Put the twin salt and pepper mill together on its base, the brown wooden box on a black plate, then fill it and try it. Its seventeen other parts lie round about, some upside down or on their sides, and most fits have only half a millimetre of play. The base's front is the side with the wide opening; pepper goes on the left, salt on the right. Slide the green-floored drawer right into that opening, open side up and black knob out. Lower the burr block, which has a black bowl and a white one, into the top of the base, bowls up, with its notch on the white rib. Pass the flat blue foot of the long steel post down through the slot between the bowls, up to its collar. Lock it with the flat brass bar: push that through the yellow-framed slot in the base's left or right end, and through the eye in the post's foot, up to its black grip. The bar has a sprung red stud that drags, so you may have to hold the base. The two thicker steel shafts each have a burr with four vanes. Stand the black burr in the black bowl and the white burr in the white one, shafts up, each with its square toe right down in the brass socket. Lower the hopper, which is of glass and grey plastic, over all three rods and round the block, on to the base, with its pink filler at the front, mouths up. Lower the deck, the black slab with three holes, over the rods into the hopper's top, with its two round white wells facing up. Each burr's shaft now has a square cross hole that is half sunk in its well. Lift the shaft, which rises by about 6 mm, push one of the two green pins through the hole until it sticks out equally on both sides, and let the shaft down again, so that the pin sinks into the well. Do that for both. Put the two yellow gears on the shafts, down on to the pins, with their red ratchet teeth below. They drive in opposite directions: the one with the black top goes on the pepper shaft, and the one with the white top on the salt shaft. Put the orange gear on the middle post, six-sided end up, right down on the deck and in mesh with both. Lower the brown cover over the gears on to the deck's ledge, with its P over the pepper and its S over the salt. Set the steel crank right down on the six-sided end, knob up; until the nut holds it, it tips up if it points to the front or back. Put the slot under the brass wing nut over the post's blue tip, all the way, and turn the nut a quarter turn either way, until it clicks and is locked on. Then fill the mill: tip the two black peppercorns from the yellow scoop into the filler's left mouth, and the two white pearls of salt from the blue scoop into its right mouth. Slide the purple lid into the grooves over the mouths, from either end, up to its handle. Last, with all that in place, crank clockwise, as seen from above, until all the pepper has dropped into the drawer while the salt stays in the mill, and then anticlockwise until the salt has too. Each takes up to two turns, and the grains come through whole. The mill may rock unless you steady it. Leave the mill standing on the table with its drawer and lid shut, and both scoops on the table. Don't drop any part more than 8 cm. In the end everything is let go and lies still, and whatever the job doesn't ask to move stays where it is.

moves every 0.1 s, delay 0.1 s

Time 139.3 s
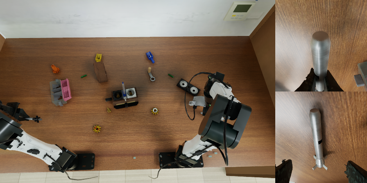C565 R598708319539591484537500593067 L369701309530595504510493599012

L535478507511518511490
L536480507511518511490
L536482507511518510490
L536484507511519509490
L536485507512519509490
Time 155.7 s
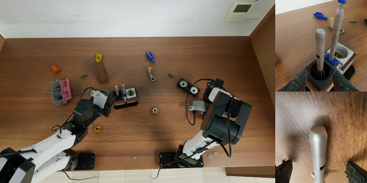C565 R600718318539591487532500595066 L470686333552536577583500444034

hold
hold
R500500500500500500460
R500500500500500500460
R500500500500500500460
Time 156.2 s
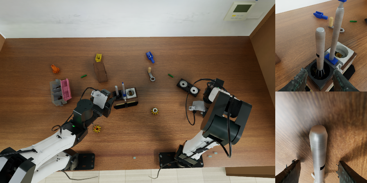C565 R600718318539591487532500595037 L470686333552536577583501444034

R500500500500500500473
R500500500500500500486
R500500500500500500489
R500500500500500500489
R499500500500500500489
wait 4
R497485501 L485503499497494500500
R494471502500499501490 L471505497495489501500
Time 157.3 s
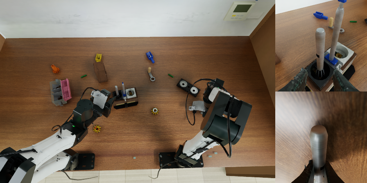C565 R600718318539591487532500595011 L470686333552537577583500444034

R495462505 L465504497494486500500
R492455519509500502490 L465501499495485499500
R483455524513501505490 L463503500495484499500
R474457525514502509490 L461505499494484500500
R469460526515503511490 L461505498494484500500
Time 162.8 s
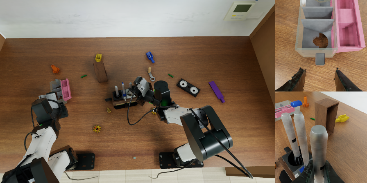C565 R491687345421531552554497584012 L401704327479572566596501529038

R499497502
R499496501
R499496501
R500497501
R500497501
R499497501
R499497501
R499497501
R499497501
R500497501
R500497501
R500497501
R500497501
R500497501
R500497501
R500497501
R500498501
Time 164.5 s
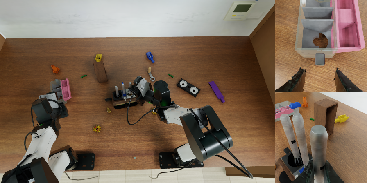C565 R491686345421531553555498583012 L401704327479572566596501529038

hold
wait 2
R500502500
R500504500499500500490
R500506500
R500509499497500500490
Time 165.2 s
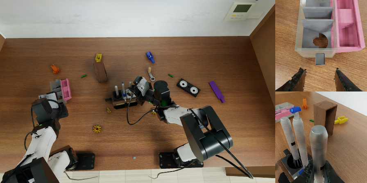C565 R491685345421530553555497583012 L401704327479572567596501529038

R501512499496500499490
R501515499495500499490
R501515499495500499490
R500514499496500499490
R500511499496500499490
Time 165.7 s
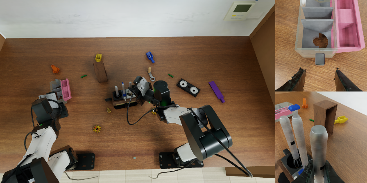C565 R491686345421530553555497583012 L401704327479572567596501529038

R501511499496500499490
R501511499496500499490
R501511499496500499490
R500509499497500499490
R500506499
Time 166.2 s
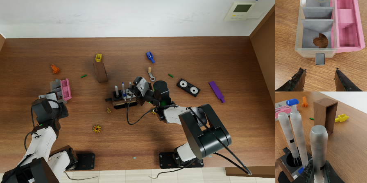C565 R491688345421531553555498583012 L401704327479572567596501529038

R500504499
R500502499
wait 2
R501504500498500500490
R501507500497500499490
R501510500496499498490
R500509499497499498490
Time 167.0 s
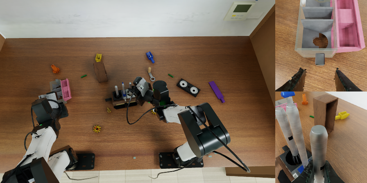C565 R491689345421533552555500583012 L401704327479572567596501529038

R500509498
R500509498
R500508497
R500505497
R500503497
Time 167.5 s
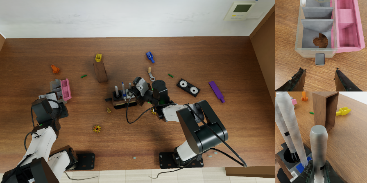C565 R491692346422536551555501583012 L401704327479572567596501529038

R500503497
R500503497
R500503497
R500502497
R500503497
R500502497
R500503497
R500502497
R500502497
R501502497
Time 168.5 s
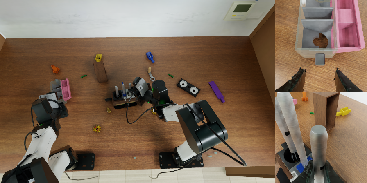C565 R491692346422535551555501584012 L401704327479572567596501529038

R500501499
R500499500
R500499500500500500531
R500499500500500500531
R499499500500500500521
hold
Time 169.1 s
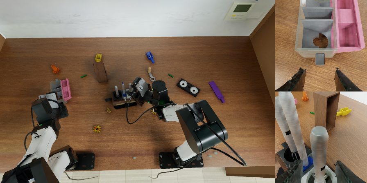C565 R491692346421535551555500584041 L401704327479572567596501529038

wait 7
R500498501
R500498501
R500498501
R500498502
R500498502
R500498501
R500498501
R500498501
R505495499 L498508504
R510492496 L496516509501499500500
R509490496 L498518504
R512490492 L501520497496499498500
R513495488 L502518495496499498500
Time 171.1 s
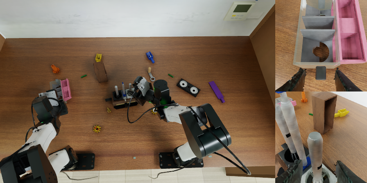C565 R493689345422535552556500583041 L399705331478569569596501529038

R513495487 L502518495497499498500
R510494489 L502516494497499499500
R509497490 L503516492497499499500
R508498490 L503516492496499498500
R508499490 L503516491496499498500
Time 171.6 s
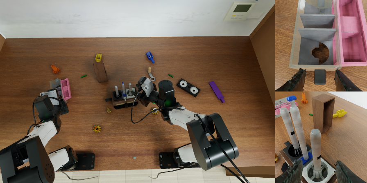C565 R497686343422535552556500583041 L399707333478569569596501529038

R508499490 L502515492497499498500
R508499491 L502514493497499499500
R505501492 L503514491497499499500
R503502493 L503513490496499498500
R502504494 L503512489497499498500
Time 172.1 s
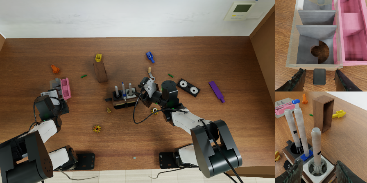C565 R499684342422535552556500583041 L399709334478569569596501529038

R502505494 L503511490497499498500
R502505494 L503511490497499498500
R502505495 L503512490497499498500
R502502496 L503510491497499499500
R501500498 L502506494
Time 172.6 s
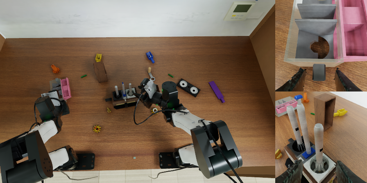C565 R499685340422535551555500584041 L400711332479570568595500530038

L500502497
hold
hold
hold
hold
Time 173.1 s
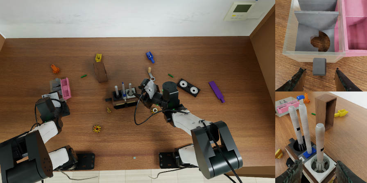C565 R499685340421535551554500584041 L400712331479571567595500530038

hold
L500500500500501500462
L501500500500501500462
L501500500500501500485
L500500500500501500487
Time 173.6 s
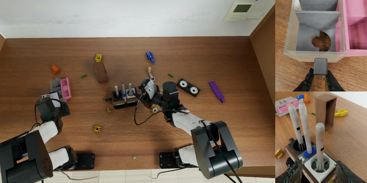C565 R499685340421535551554500584041 L400712331478571567595500531014

L501500500500501500487
L500500500500500500487
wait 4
R515504502498501498507 L500487499500501500490
R529507505497501496507 L499474499
R537505507498500495500 L497461503502502501490
R522495506503497497500 L495464511504502501490
R521488510506496497508 L491455515507506502490
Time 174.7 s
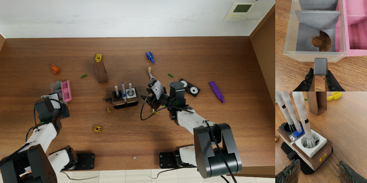C565 R510692340426545550559507580047 L402709327481576561595500530014

R526488512505495496508 L488444516509510503490
R535491514504496494500 L486432517511513504490
R521488513507495496500 L489440522513512505490
R522492513507495495508 L495443521513515505490
R528497512504495495508 L500446516510517503490
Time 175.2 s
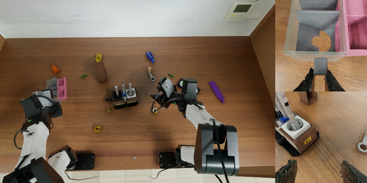C565 R523692342429551549560506580056 L399698326487577562597499522014

R537499515503497494500 L500441514509519503490
R524495515506495495500 L498445519512516505490
R525495515506495494507 L501447520513517505490
R530497514504495494507 L507452515511518503490
R539500516503497493500 L509451514510519503490
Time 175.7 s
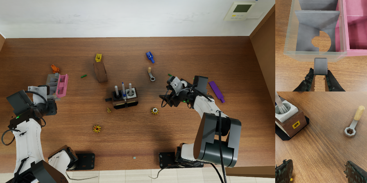C565 R535695344432557546560507580066 L400688326498578563600498506014

R527498515506496494500 L506456517511515503490
R528499514505496493508 L508458517511516503490
R533501513502497493508 L512460514509518502490
R541503516502498492500 L515458514509520501490
R544505516502498491507 L518455517511521502490
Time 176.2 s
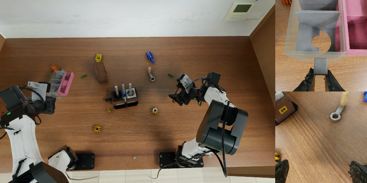C565 R549696346435562544560507579075 L405680326510578562599497488014

R545507515501497490507 L521455517511523502490
R541507514501497490500 L521459516511521501490
R540508514501497490505 L526459516511524500490
R541508513499498490505 L530458516511526500490
R540508512499498491506 L534455516511529499490
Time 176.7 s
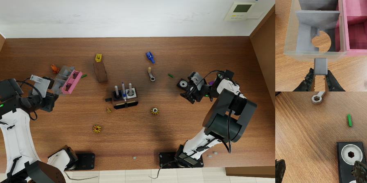C565 R564698350440568542561504579084 L412672327524577559594496466014

R537508511499498491500 L536454516511529499490
R531508509499498492500 L537455516512530499490
R527507509499498493500 L537457516512529498490
R522507508499499494500 L538460515512529497490
R519506508499499495500 L540462515511529497490
